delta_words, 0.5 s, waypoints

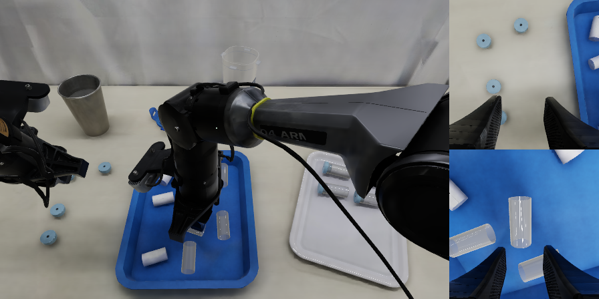R -38 448 270, -1 100 -1, 35 2 94, 31. L -254 353 283, 0 92 40, 99 5 -13, 36. Camera 506, 0 73 68, 100 -1 0

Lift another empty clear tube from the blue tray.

R left 10 up 1 near 1 tipaway 1 tipright 1 close 1 L right 0 close 1
